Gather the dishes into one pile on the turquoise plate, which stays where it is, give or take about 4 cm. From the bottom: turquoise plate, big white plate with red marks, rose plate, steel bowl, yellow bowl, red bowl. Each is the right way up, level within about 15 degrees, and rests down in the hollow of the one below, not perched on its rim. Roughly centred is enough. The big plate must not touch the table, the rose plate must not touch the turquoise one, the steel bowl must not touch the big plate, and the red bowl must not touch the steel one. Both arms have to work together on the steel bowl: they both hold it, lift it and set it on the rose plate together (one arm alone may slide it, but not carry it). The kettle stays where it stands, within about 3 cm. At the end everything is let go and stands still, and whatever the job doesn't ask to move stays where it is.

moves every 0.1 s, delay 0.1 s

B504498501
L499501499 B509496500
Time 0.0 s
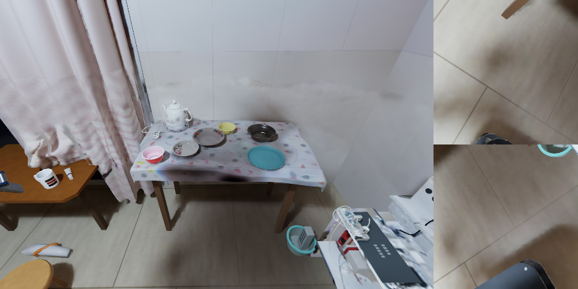C536 R627573313493583556578539452075 L378589320499582557579466551077 E500536

L499501499 B513494500
B517492500
B518491500
B518491500
B518491500
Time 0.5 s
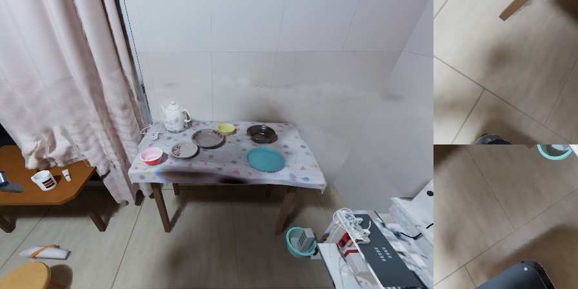C536 R626576312494583556578539451075 L377592320499582557579466550077 E500536

B517492500
B517492500
B517492500
B518492500
B518491500
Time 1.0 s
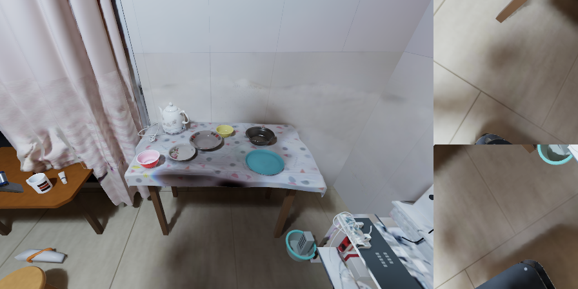C537 R626580314494583556577539450075 L377596325500582557580466549077 E500536

B518491500
B518491500
B518491500
B518492500
B518492500
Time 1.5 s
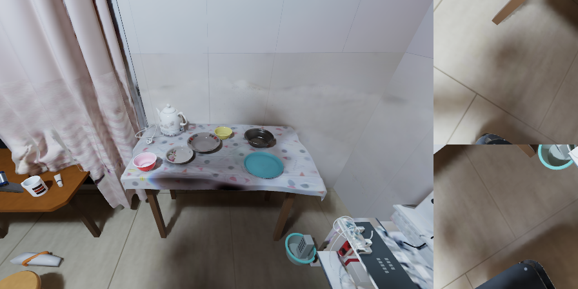C536 R626577315494583556578539451075 L377593325500582557580466550077 E500536

B518492500
B517492501
B517491501
B517491500
B518491500
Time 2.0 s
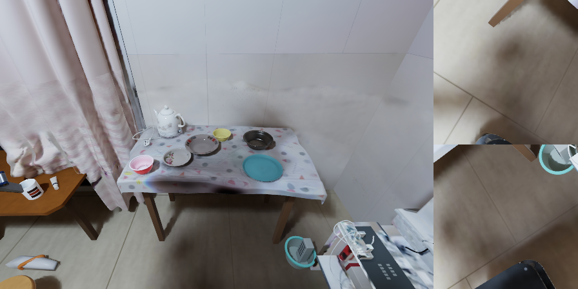C536 R627578313493583556578539451075 L378594321499582557579466550077 E500536

B518491500
B518492500
B518492500
B518492500
B518491500
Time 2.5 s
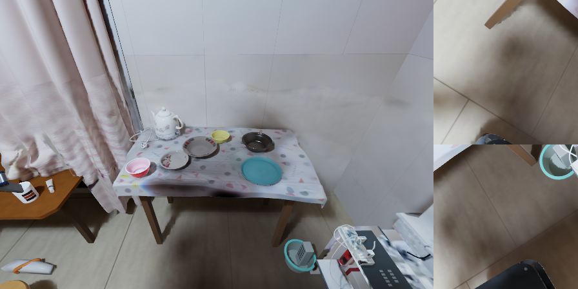C537 R627576310494583556578539451075 L378592320500582557580466550077 E500536

B518491500
B518491500
B518492500
B517492500
B517492501
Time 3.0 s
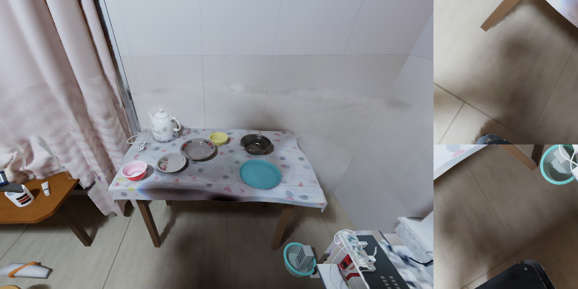C536 R625577311494583556578539451075 L376592320499582557579466550077 E500536

B517491500
B518491500
B518491500
B518491500
B518492501
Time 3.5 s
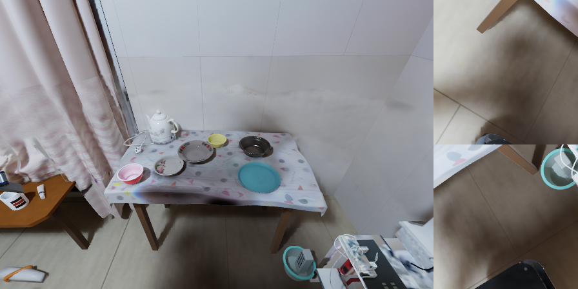C535 R627577307494583556578539451075 L378592318500582557580466549077 E500536

B518492501
B518492500
B518491500
B518491500
B518491500
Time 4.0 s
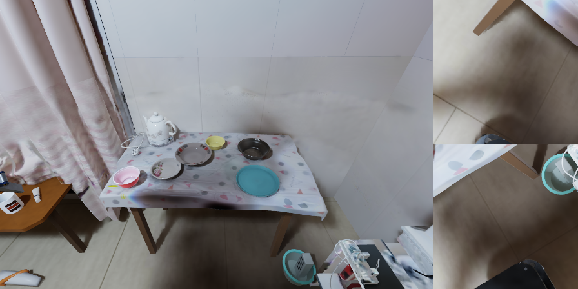C536 R625575313493583556578539452075 L376591320499582557579466551077 E500536

B517492500
B517492500
B517492500
B518491501
B518491500
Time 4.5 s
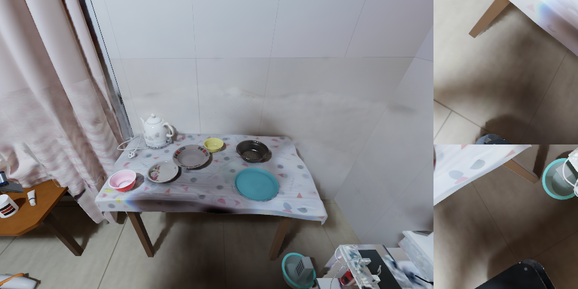C536 R626574314493583556578539452075 L377590320499582557579466551077 E500536

B518491500
B518491500
B518492500
B518492501
B518492500
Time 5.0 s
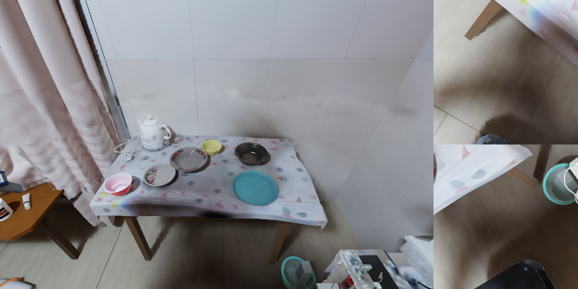C536 R626574312494583556578539451075 L377590321500582557580466550077 E500536

B518491500
B517491501
B517491500
B517491500
B518492500
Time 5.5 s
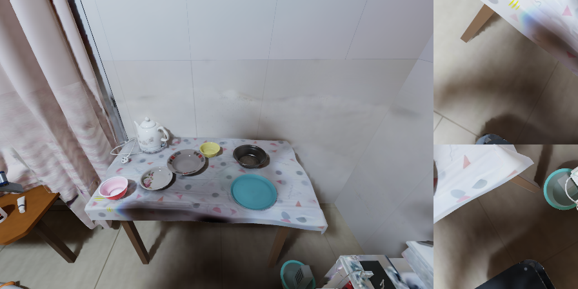C536 R625575310494583556577539450075 L376591321500582557580466549077 E500536

B518492500
B518492500
B518492501
B518491501
B518491500
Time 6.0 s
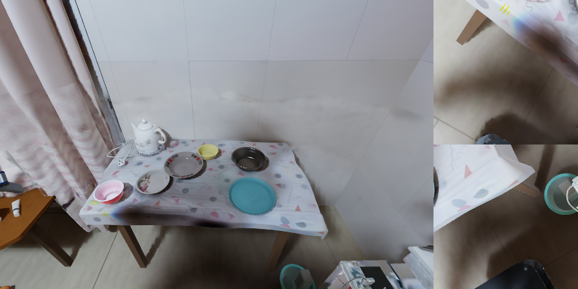C536 R625577307494583556578539451075 L377592316500582557580466550077 E500536

B518491500
B518491500
B518492500
B517492500
B517492500
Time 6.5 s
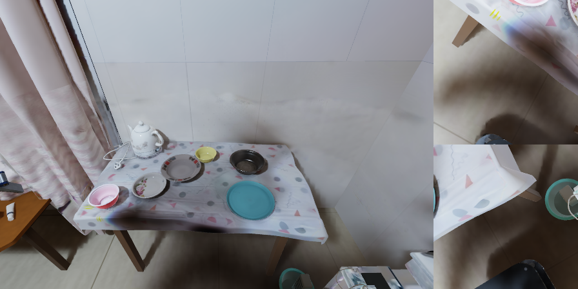C536 R628577311494583556578539451075 L379593321500582557580466550077 E500536

B517491500
B518491500
B518491500
B518491500
B518492501
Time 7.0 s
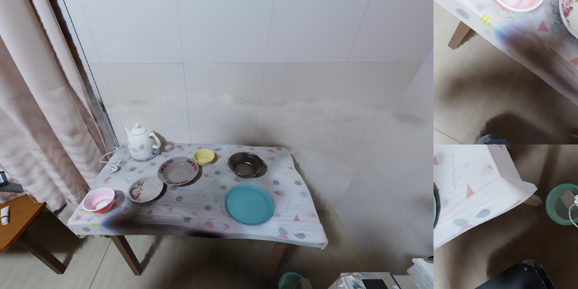C536 R627571310494583556578539451075 L378587320500582557580466550077 E500536

B518492501
B518492500
B518492500
B518491500
B517491500
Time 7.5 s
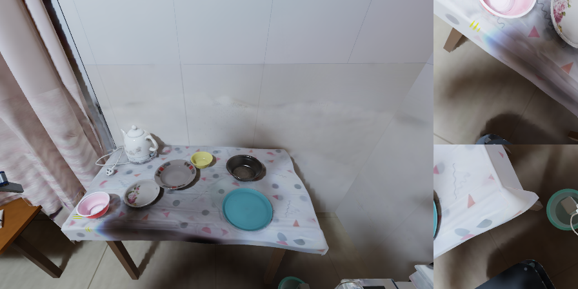C536 R625574315494583556578539451075 L377589324500582557580466550077 E500536

B517491501
B517491501
B518492500
B518492500
B518492500
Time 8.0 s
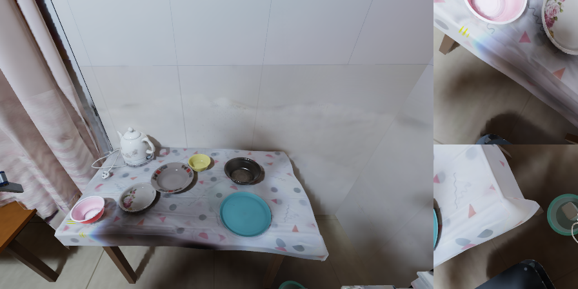C536 R628576311494583556578539450075 L379591322500582557580466549077 E500536

B518491500
B518491500
B518491500
B518491500
B518492500
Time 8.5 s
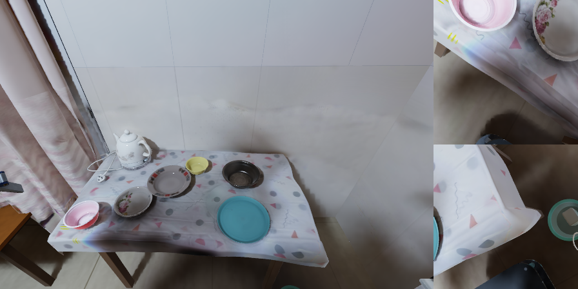C536 R627576311494583556578539451075 L378591319499582557579466550077 E500536

B517492500
B517492500
B517492501
B518491501
B518491500
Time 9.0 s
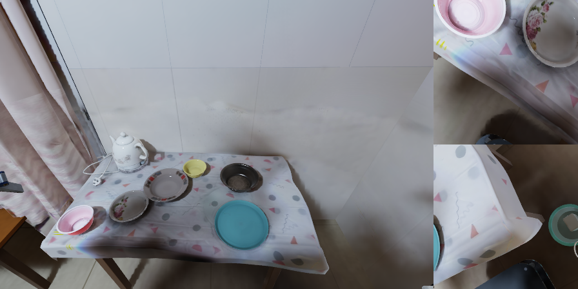C536 R621572314494583556578539451075 L372588324500582557580466550077 E500536

B518491500
B518491500
B518492500
B518492500
B518492500
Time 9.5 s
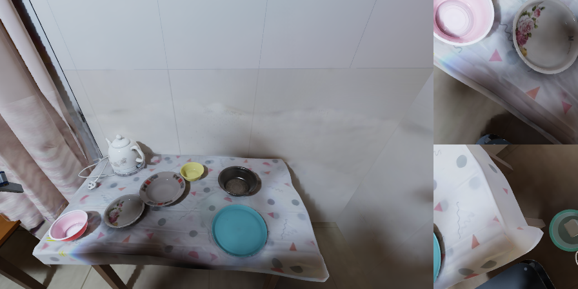C537 R625577310494583556578539451075 L376592320500582557580466549077 E500536

B518491500
B517491500
B513493500
B508496500
hold
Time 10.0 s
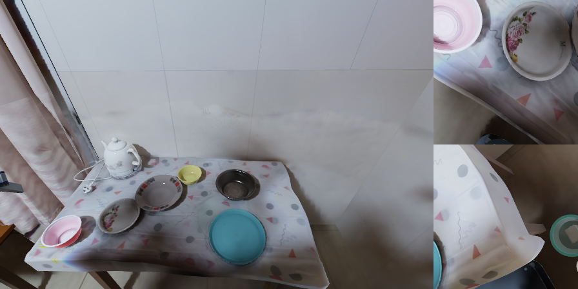C536 R624576310494583556577539450075 L376592322500582557580466549077 E500536

hold
hold
hold
E520577
E520577
E508532
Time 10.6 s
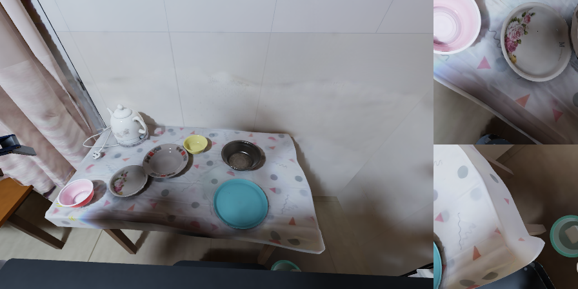C545 R633575305496583556576539448075 L385591323502582557581466547077 E503545

hold
hold
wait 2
L501500502500499499500
L502499505501497498500
L503499507501496497500
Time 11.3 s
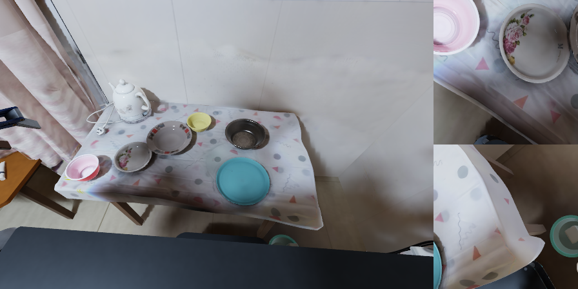C552 R631573301497583556575539446075 L384588327503582557581465546077 E504551

L505500509500496496500
L507501510500495495500
L509502511500494494500
L513504513499493492500
L516505514499493490500
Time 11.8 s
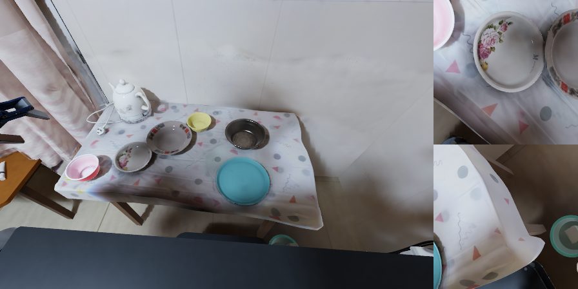C552 R631573301497583556575539446075 L388588333506580559572455553077 E504551

L518508512497492489500
L521511511496491487500
L525515511496491486500
L527517510495489484500
L529520508492488482500
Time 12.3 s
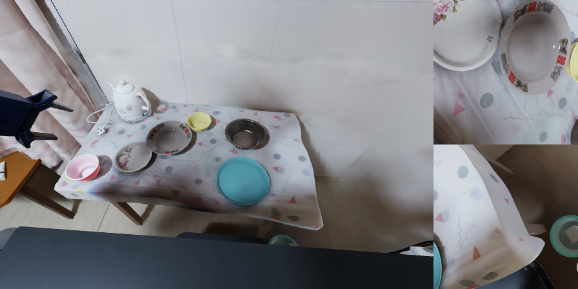C552 R631573301497583556575539446075 L400592341517580558547442566077 E504551

L529523506490486480500
L529525504490485479500
L528525504489483479500
L526528502487481478500
L524528502487480478500
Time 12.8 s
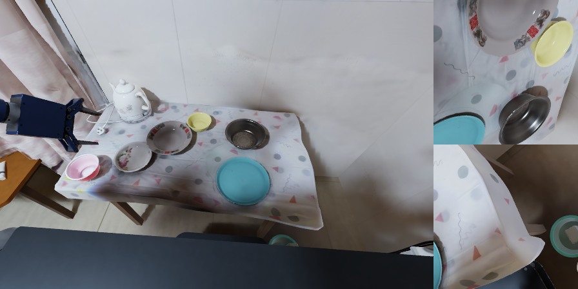C552 R631573301497583556575539446075 L417603345534578552499445584077 E504551

L519531499485478478500
L516531500485477478500
L510531500485476480500
L505533498485474481500
L501531500487474482500
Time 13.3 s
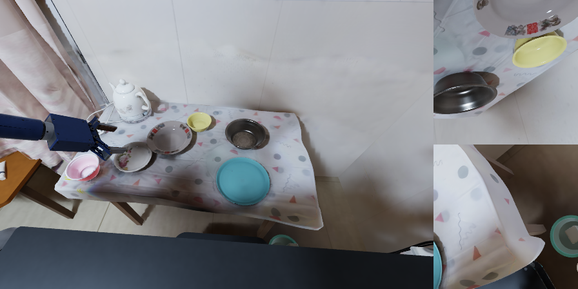C552 R631573301497583556575539446075 L426618347544574550443480580077 E504551

L496532497487475483500
L491532496487475485500
L488529496488476487500
L486528494489478489500
L485526493491480490500
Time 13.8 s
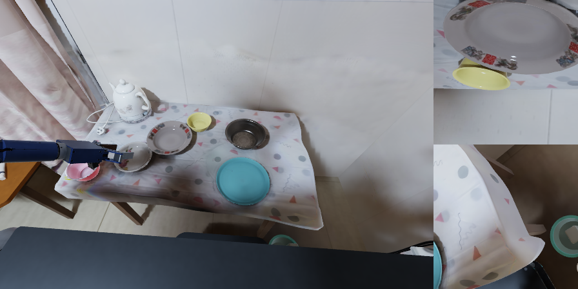C552 R631573301497583556575539446075 L422633347542573555412517544077 E504551

L485524493493482492500
L486520494494485494500
L488516494495487495500
L491511495497491497500
L495506496498496498500
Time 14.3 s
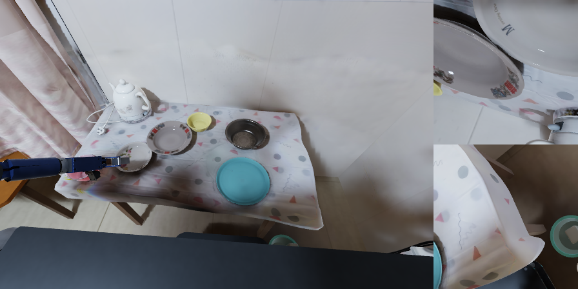C552 R631573301497583556575539446075 L414644345534574558406533514077 E504551

L498502498
hold
hold
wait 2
L502500502500498499500
L508500507500495495500
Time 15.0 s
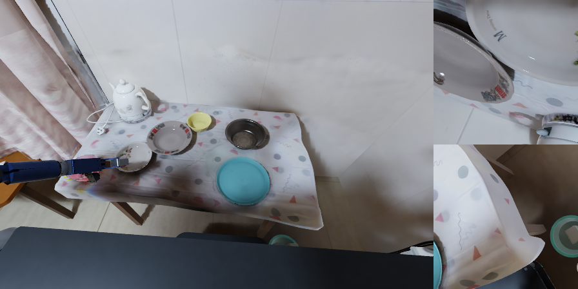C552 R631573301497583556575539446075 L413645344534574558407535510077 E504551

L516500511501491490500
L522499516502487486500
L526499517501484482500
L528500517500482479500
L529501515500480478500
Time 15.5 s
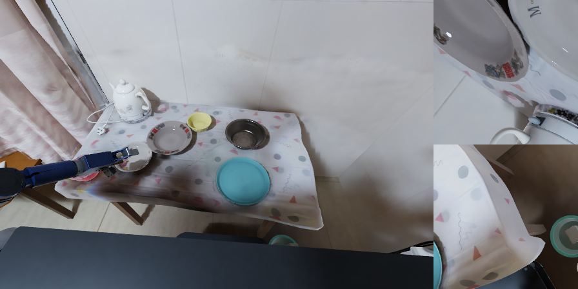C552 R631573301497583556575539446075 L423644353536563568418557490077 E504551

L528501513500478476500
L525501509499478476500
L522503504498479478500
L519504500497480479500
L516504496497483481500
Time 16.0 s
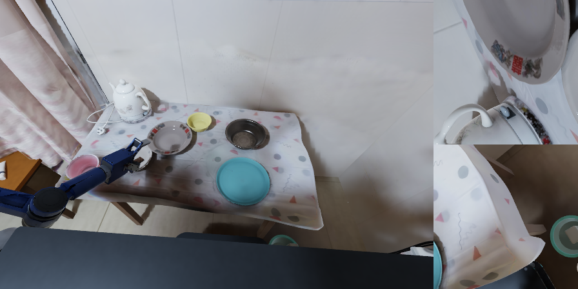C552 R631573301497583556575539446075 L434644359528549582461584463077 E504551

L513504495498486485500
L509504495498489489500
L505501496499494494500
L503500498
hold
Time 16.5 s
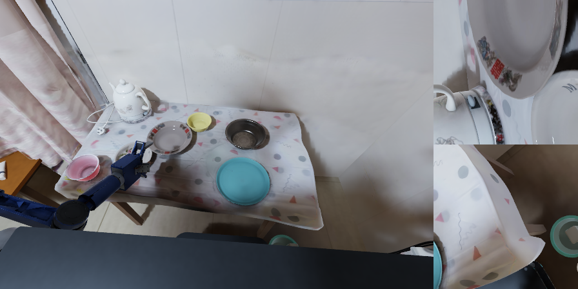C552 R631573301497583556575539446075 L439645357521546586488589455077 E504551

hold
hold
hold
L500506502500500500460
L500511503500500500460
L501512504500500500460
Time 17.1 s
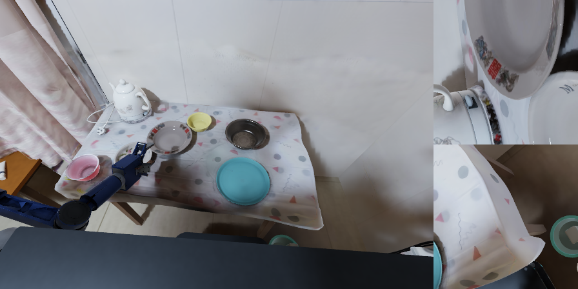C552 R631573301497583556575539446075 L439647358521546586488589455057 E504551

L501512504500500500478
L502511503
L501511503
L501512504
L501512504
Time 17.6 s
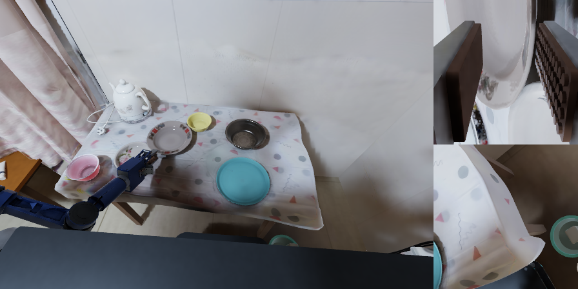C552 R631573301497583556575539446075 L439654360521547586488588455024 E504551

L501510505
L502510506
L502509508
L502507509
L502505509
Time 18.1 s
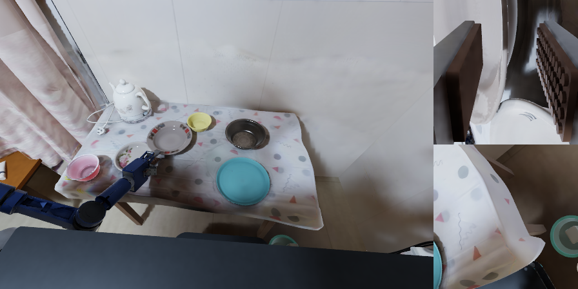C552 R631573301497583556575539446075 L440659363521547586488588455024 E504551

L503504509
L503504509
L502504508
L502503507
L502503506
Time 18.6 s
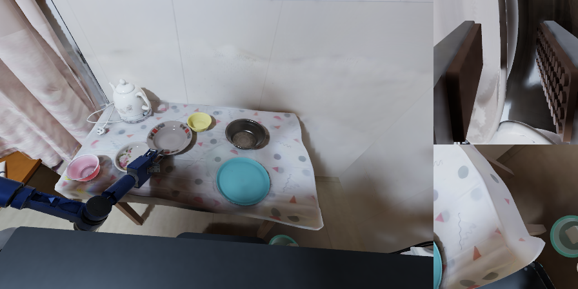C552 R631573301497583556575539446075 L441662368521547586488589455024 E504551

L501502503500500500475
L500500501499500500475
L500499501500500500487
hold
hold
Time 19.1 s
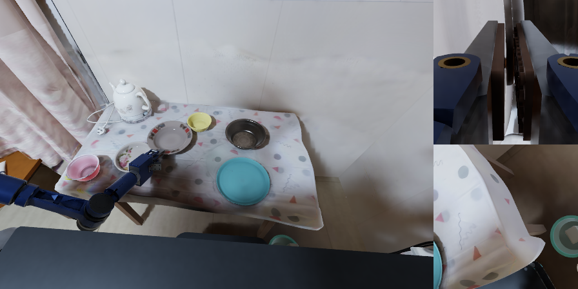C552 R631573301497583556575539446075 L442662369521546586488589455004 E504551

hold
L497498498
L494495497
L495492498
L497489499
